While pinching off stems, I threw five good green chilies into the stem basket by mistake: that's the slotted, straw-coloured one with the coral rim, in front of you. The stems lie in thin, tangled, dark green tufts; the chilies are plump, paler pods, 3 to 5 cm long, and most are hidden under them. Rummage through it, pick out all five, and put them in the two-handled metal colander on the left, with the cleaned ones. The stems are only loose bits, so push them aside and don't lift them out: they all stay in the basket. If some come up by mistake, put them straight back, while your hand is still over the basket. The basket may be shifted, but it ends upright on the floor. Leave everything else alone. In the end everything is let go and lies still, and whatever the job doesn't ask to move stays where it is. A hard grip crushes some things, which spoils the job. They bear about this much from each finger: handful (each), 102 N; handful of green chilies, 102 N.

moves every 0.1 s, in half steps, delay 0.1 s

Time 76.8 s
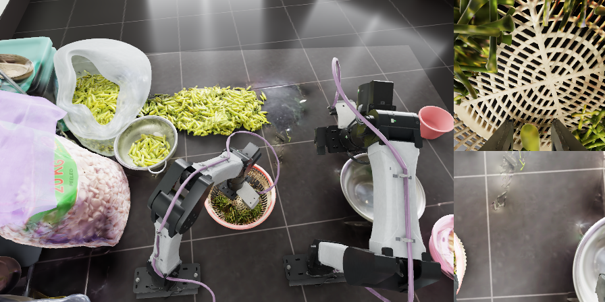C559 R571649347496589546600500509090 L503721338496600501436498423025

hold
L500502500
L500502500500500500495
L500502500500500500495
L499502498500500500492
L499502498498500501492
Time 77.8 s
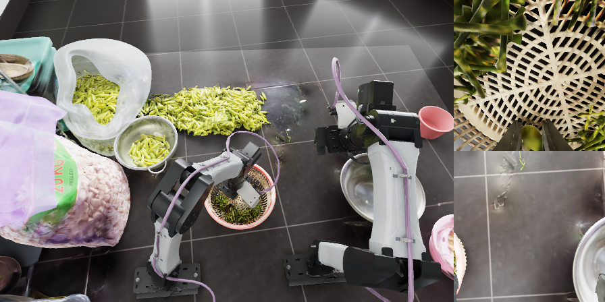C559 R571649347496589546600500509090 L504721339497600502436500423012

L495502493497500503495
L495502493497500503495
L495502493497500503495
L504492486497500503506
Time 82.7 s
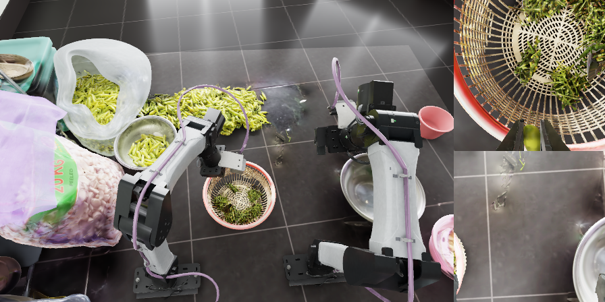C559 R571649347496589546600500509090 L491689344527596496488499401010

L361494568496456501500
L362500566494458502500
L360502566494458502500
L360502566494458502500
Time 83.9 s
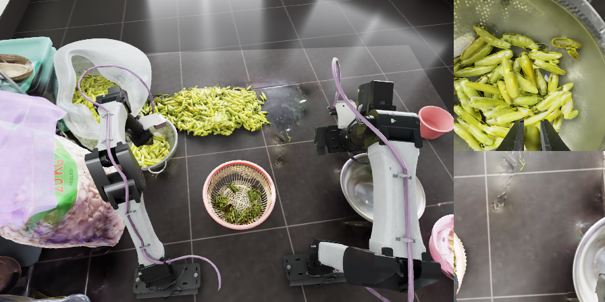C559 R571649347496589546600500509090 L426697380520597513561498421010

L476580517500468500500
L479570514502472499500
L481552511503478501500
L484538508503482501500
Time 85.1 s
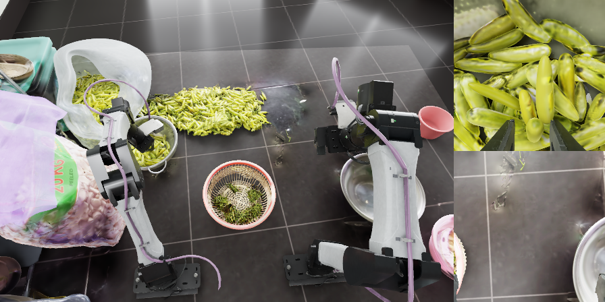C559 R571649347496589546600500509090 L422711384516597517575499434023

L502504495
hold
hold
L500478500
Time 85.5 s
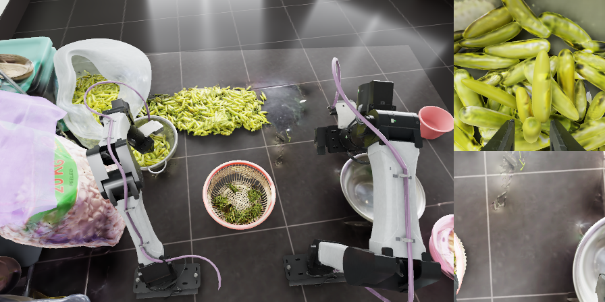C559 R571649347496589546600500509090 L422713383517597516576497435023

L501458502
L501408497
L504366492
L509340471
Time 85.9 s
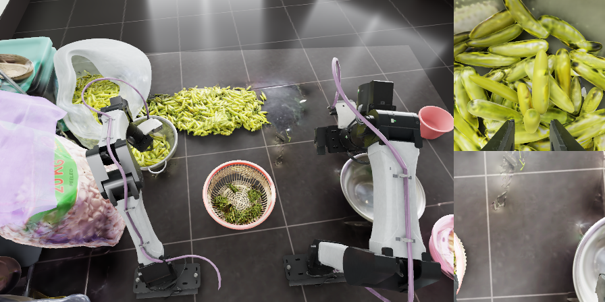C559 R571649347496589546600500509090 L422708383517597516576497435023

L516330450
L518340438
L518350438
L514384449
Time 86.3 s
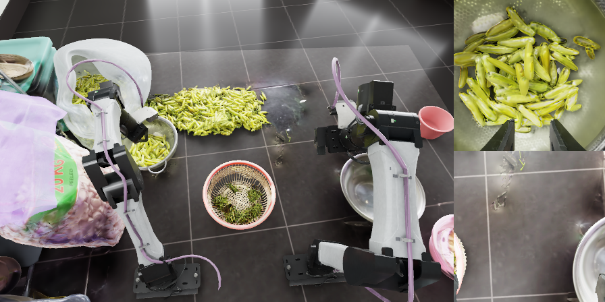C559 R571649347496589546600500509090 L423688380517597516576497435023

L512412457
L508440469
L505452479
L504456486507502502500
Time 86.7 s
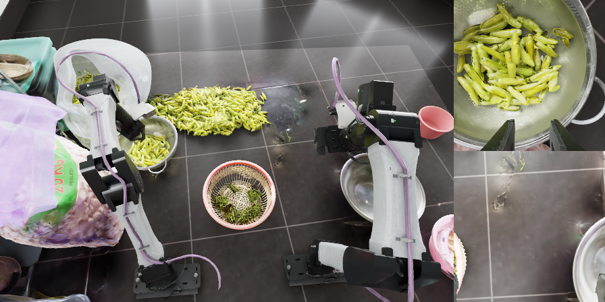C559 R571649347496589546600500509090 L424680376517598514576495435023

L501456491510502503500
L500456494510502503500
L502456493510502503500
L502460495510502503500
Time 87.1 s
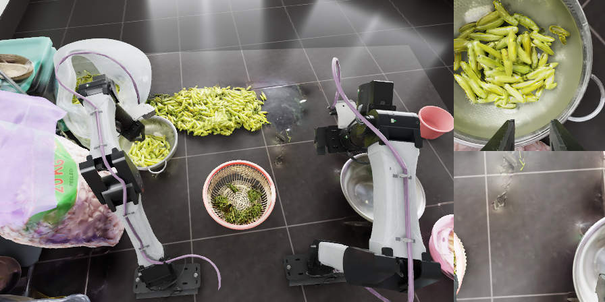C559 R571649347496589546600500509090 L424680374518598513576494436023

L501468497508502504500
L500484500
hold
L501510502
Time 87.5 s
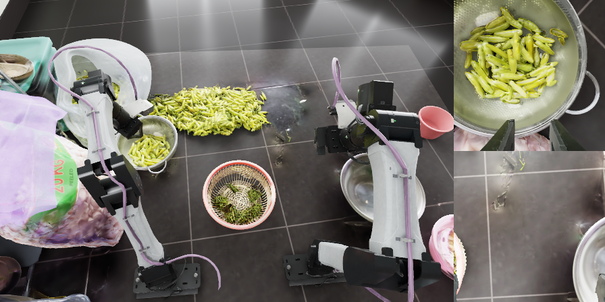C559 R571649347496589546600500509090 L424674374516597517576499435023

L501510502
L501510502
L501510502
L501510502
L501510502
L500510500
L500510500
L500508500
L500508500
L500508500
L500508500
L500508500
L500506500
L500506500
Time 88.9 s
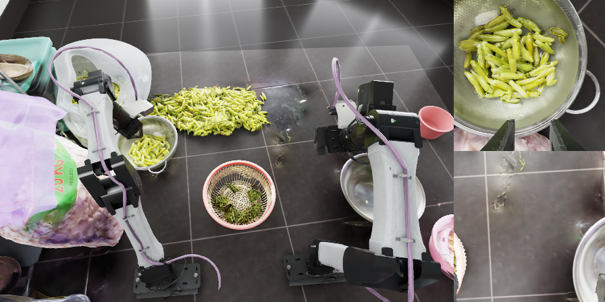C559 R571649347496589546600500509090 L424674374516597517576499435023

hold
hold
hold
hold
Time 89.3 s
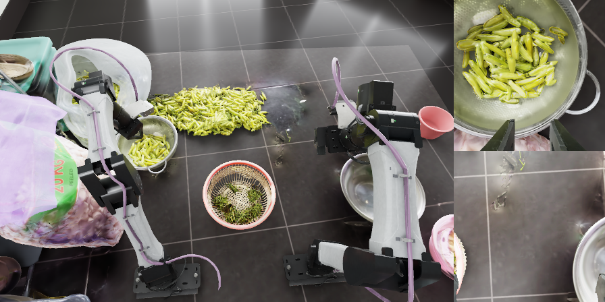C559 R571649347496589546600500509090 L424675374516597516576498435023

hold
hold
hold
hold
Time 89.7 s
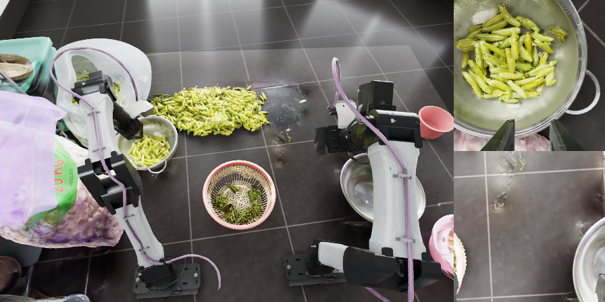C559 R571649347496589546600500509090 L424675374516597516576498435023

hold
hold
hold
hold
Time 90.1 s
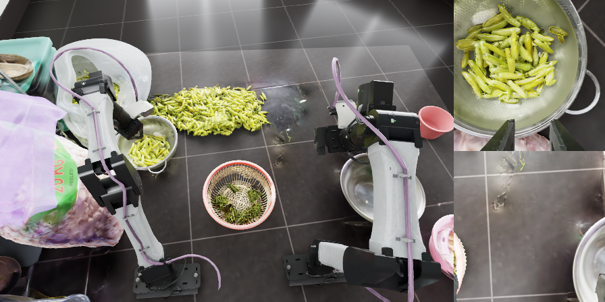C559 R571649347496589546600500509090 L424675374516597516576498435023

hold
hold
hold
hold
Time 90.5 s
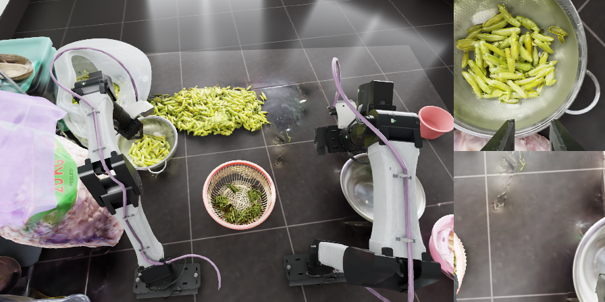C559 R571649347496589546600500509090 L424675374516597516576498435023

done
